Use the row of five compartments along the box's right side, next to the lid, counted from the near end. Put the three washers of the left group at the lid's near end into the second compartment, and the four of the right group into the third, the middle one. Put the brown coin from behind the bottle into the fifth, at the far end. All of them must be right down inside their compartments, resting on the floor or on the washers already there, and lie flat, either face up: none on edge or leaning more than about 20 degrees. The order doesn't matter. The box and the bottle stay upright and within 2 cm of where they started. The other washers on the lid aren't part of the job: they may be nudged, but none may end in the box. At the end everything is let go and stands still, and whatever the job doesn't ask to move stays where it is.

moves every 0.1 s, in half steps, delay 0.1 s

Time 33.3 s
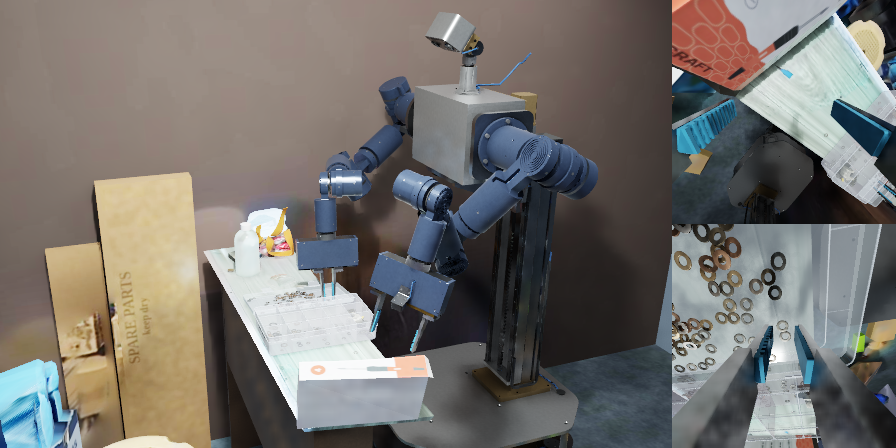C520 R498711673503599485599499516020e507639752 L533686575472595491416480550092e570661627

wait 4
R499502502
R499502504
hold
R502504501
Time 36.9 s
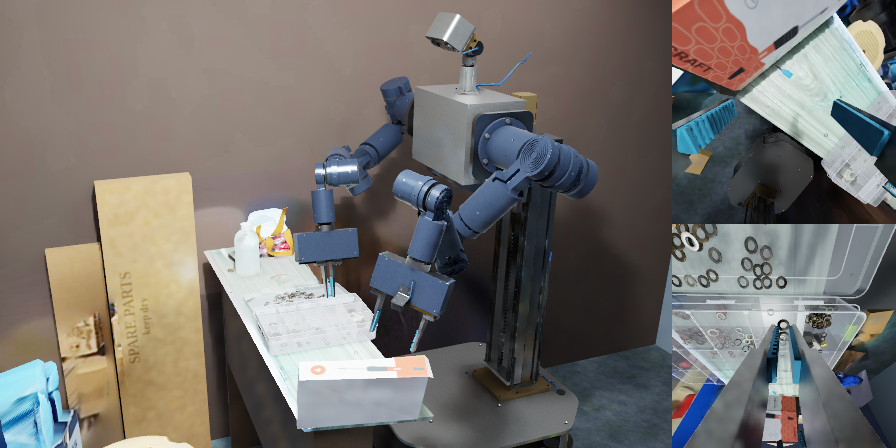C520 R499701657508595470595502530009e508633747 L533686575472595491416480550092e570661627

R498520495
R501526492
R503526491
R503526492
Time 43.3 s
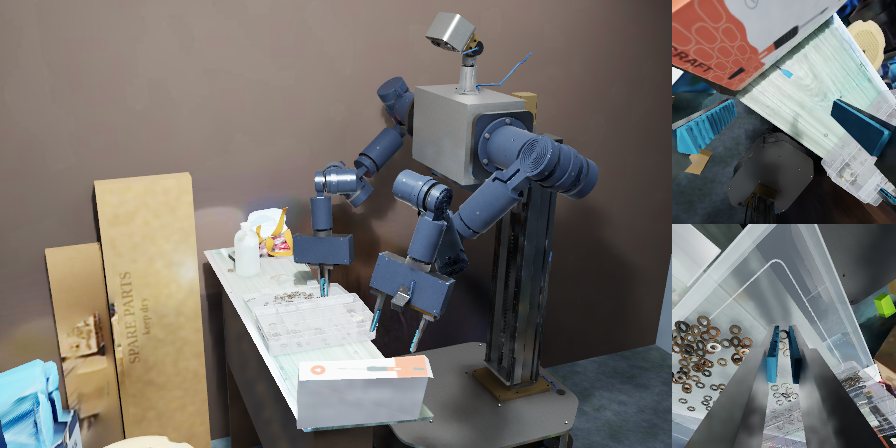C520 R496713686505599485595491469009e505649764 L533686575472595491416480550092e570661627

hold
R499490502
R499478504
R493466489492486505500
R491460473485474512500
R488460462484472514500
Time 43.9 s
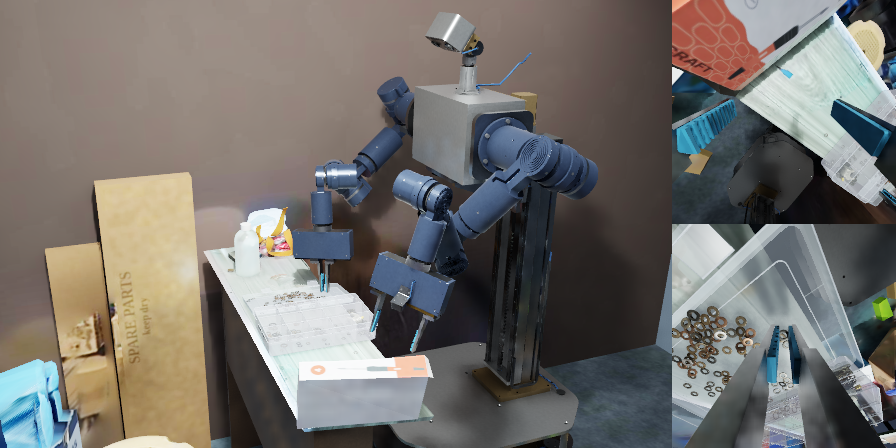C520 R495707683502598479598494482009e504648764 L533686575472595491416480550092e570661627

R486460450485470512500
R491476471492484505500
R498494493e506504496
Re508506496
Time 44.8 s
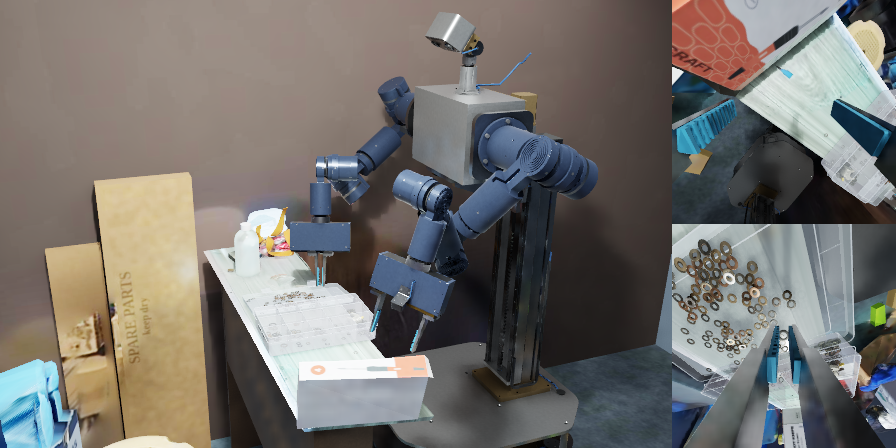C520 R493702676500596473600499495009e503645762 L533686575472595491416480550092e570661627

R490496452490480505500e505488481
R487496436487474508500e507482475
R483492428484472509500e508478471
R479490429483472511500e509478469
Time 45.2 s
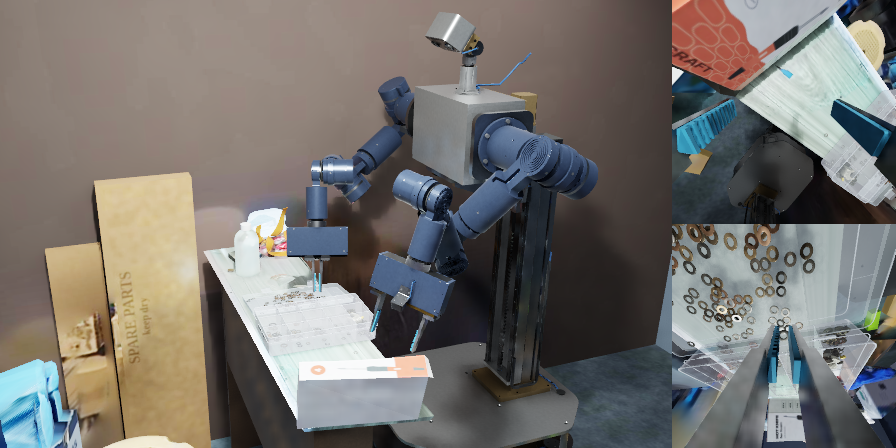C520 R490702664501594465599504513009e504643758 L533686575472595491416480550092e570661627

R480490438484474514500e510480474
R483490452490480511500e507482479
R489494471494490506500e505488485
R498496489e501498496
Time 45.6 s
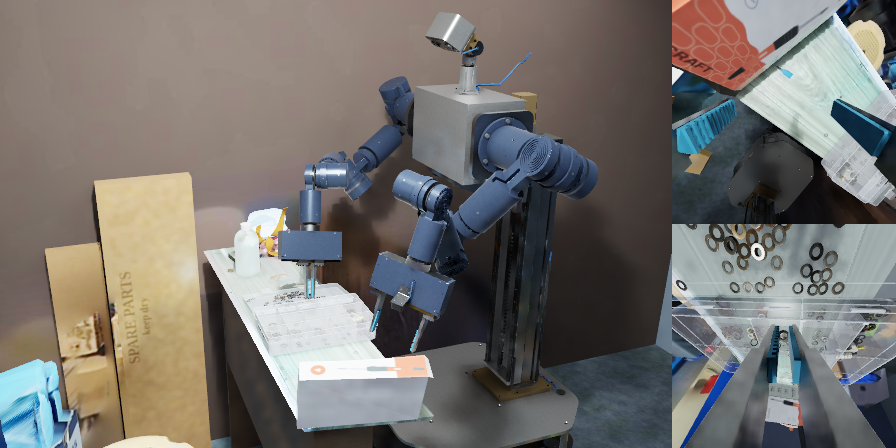C520 R486700654500590457595513527009e506639753 L533686575472595491416480550092e570661627

hold
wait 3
R500506494502500511500
R499510485507502522500
R499516485506500513500
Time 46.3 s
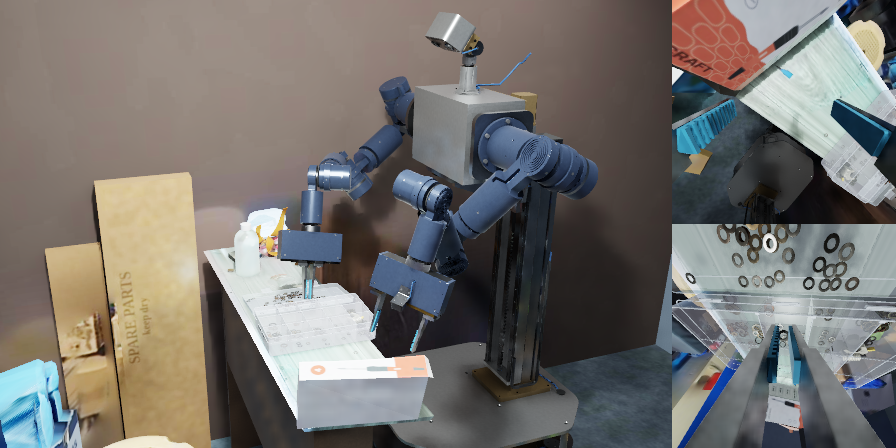C520 R486700652492591459594521527009e507639752 L533686575472595491416480550092e570661627

R500522487
R500524489
R500524489
R498524489
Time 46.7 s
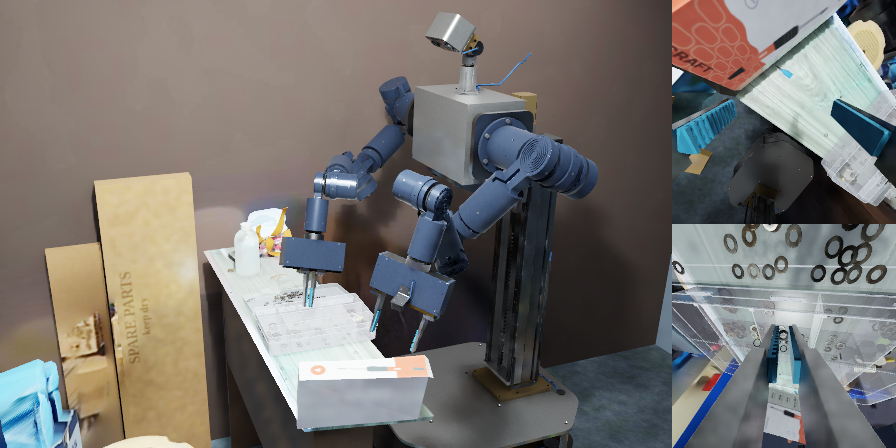C520 R485705649490591459594522527009e511637748 L533686575472595491416480550092e570661627

R500522489
R500522489
R498524489
R500522489
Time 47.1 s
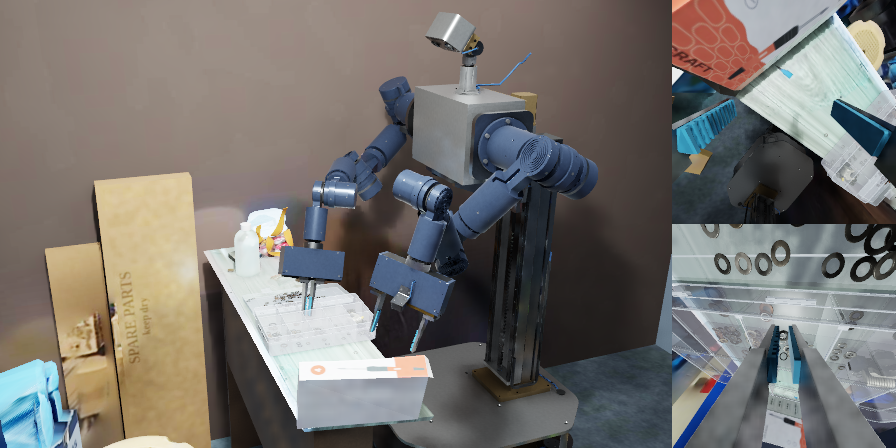C520 R484711647491591459594522527009e515636744 L533686575472595491416480550092e570661627

R500510494498500499505
R501502498498500499505
hold
hold
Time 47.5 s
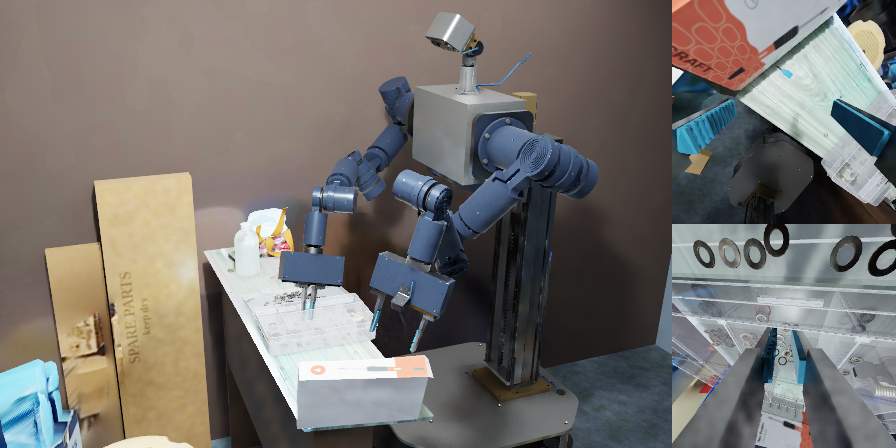C520 R485712646491591459594522527013e516636743 L533686575472595491416480550092e570661627

hold
hold
R501492503
R502486507
R500478511
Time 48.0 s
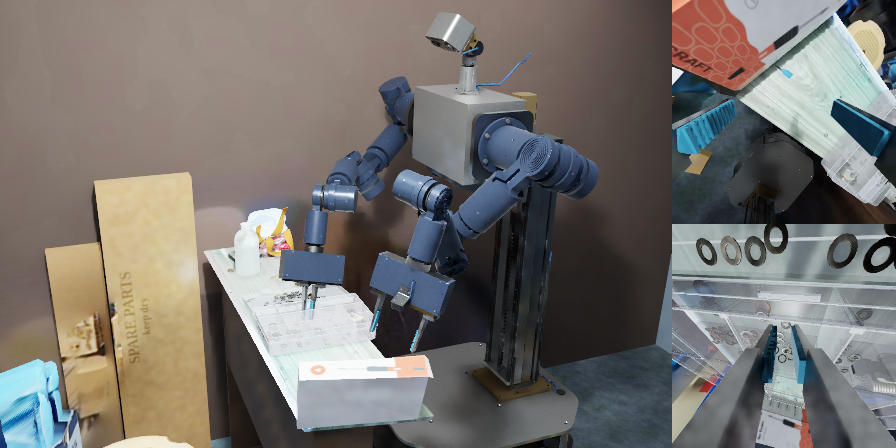C520 R485710647491591459594522527013e515636745 L533686575472595491416480550092e570661627

R502474513e468498523
R501470515e468496525
R500464519
R501462520
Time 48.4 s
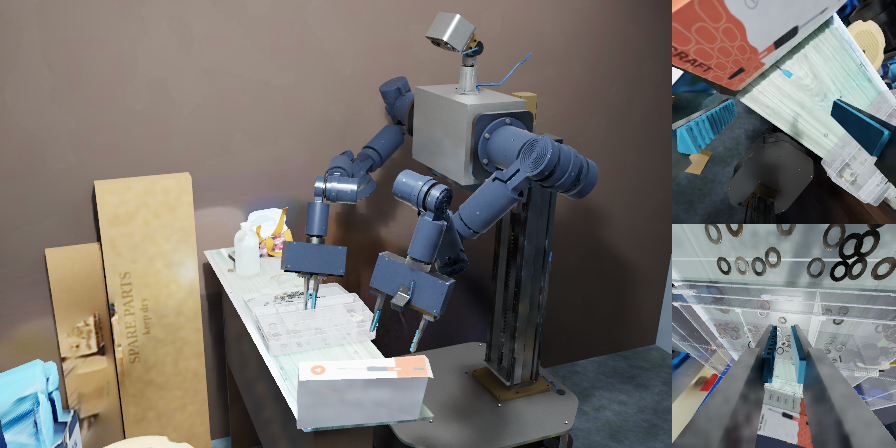C520 R486704650491591459594521527013e509637749 L533686575472595491416480550092e570661627

R502462518
R508468526508486503507
R511472536514472503507
R505484521508484501500
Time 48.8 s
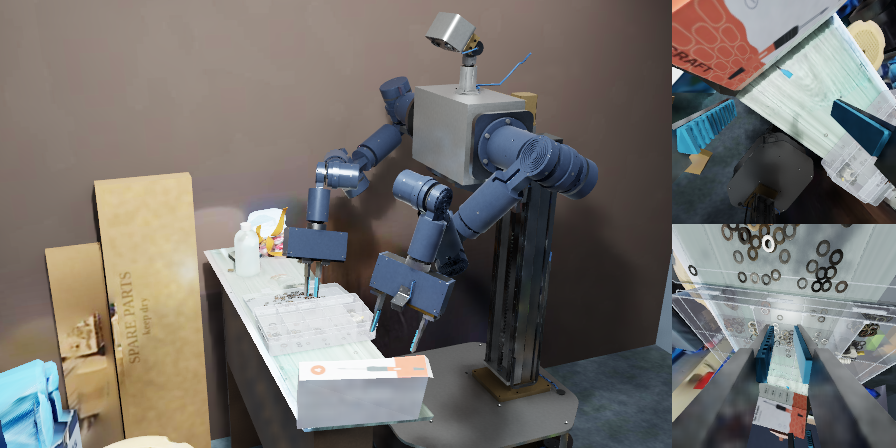C520 R488696656494593463590521539020e505635752 L533686575472595491416480550092e570661627

R501496504
hold
hold
hold
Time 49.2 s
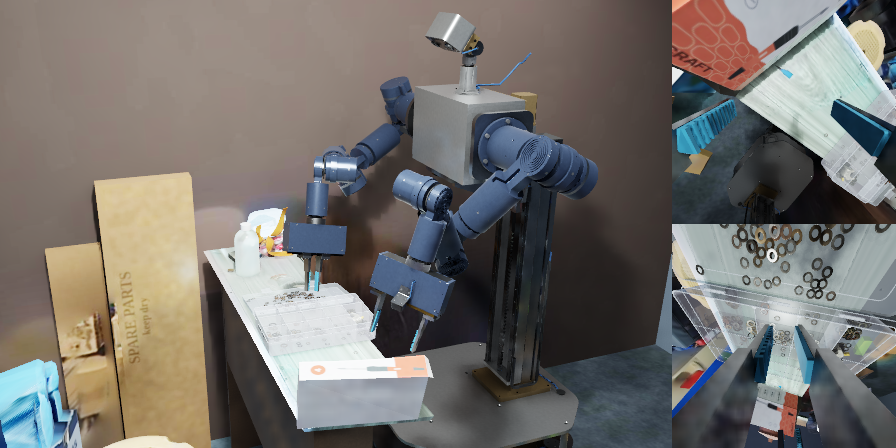C520 R488696657495593464589521541020e504635753 L533686575472595491416480550092e570661627

R503508510504494501500e501504503
R515528535512478502500e501516509
R526548565519462505500e502530518
R531558584524454504500e504538525
R535558587523452502500e506538525
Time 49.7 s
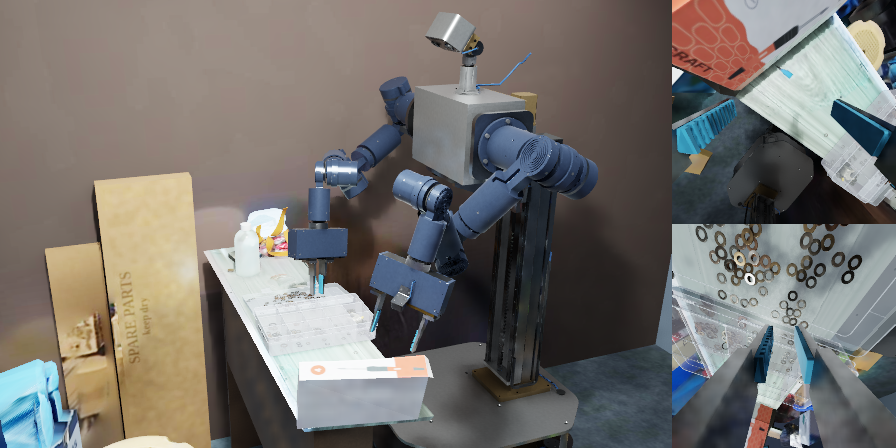C520 R493705669499597476575517565020e505639755 L533686575472595491416480550092e570661627

R530546575519458500500e507534522
R518528549513474498500e506520513
R507510517504490499500e502508505
hold
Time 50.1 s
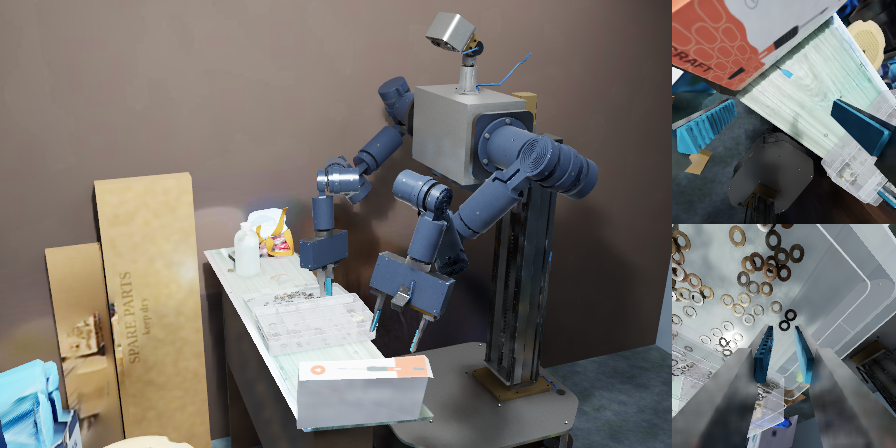C520 R497711679504599486559509580020e506644758 L533686575472595491416480550092e570661627

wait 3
R500502500
R500504500
R500506500
R500506500
R503504499501500498500
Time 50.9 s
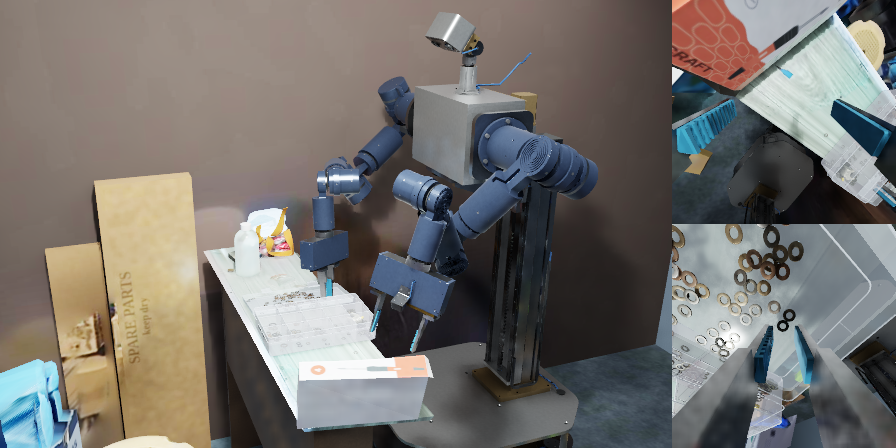C520 R497712679504599485559510580020e506644758 L533686575472595491416480550092e570661627

R500504500
hold
hold
hold
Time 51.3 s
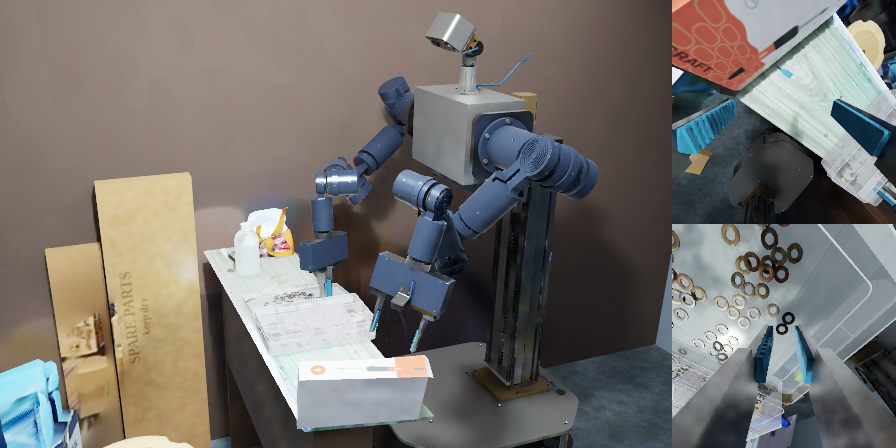C520 R497712680505599486559509580020e506644758 L533686575472595491416480550092e570661627

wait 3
R500502500498500499487
R501502498498500499487
R500500500
R501506504
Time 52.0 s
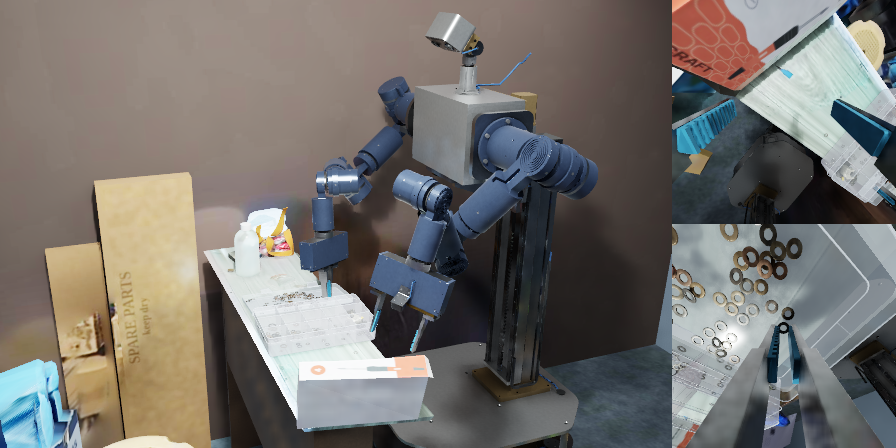C520 R497712679505599485559510580008e506645758 L533686575472595491416480550092e570661627

hold
hold
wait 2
R499488502
R499476504
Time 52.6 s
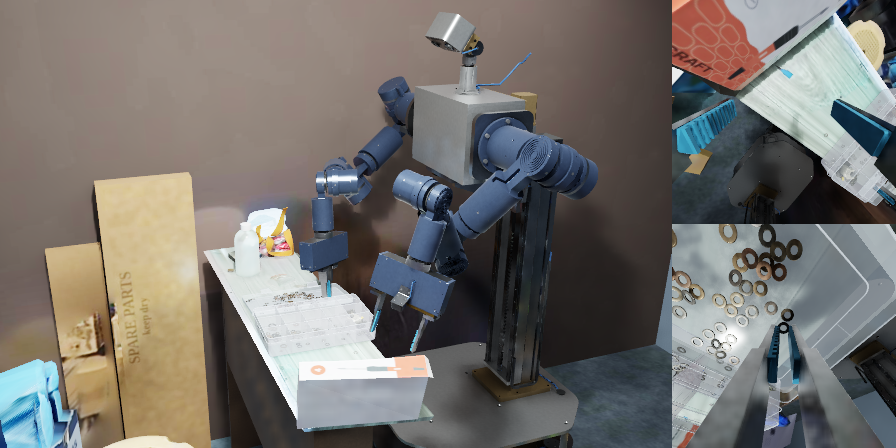C520 R498711680505599485559509580008e505645759 L533686575472595491416480550092e570661627

R496466494494514500500
R493460485490530498500
R495478490494518500500
R499496497
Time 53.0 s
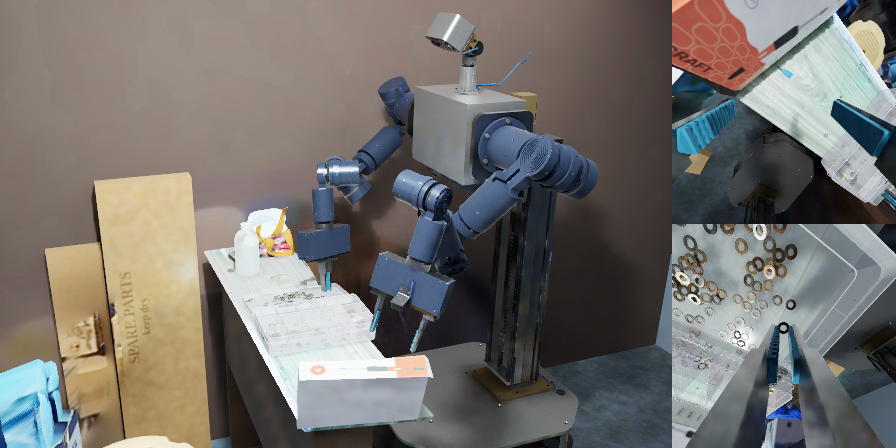C520 R497705678503598480569512571008e504645760 L533686575472595491416480550092e570661627

hold
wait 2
R498498489498506499500e501496496
R487494459492522499500e504486484
R475488427485540499500e506476470
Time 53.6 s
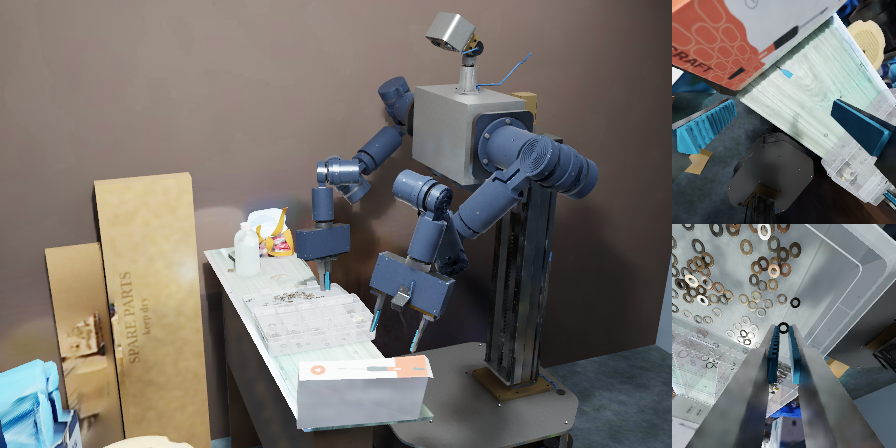C520 R495705674502597477575514565008e505643758 L533686575472595491416480550092e570661627

R469482410482550498500e510468461
R465476409480550497500e512466462
R466476424482540498500e512470468
R477482451487524500500e507482481
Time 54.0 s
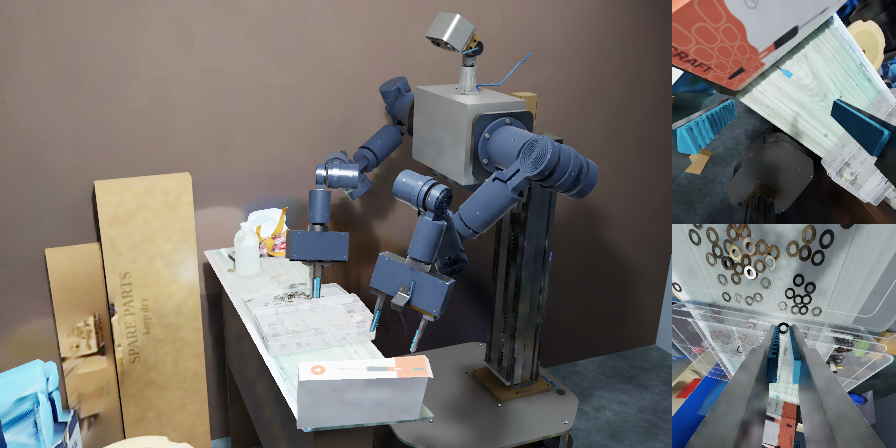C520 R487700655492593463594519530008e507638752 L533686575472595491416480550092e570661627

R492492482496508501500e502494494
hold
hold
hold
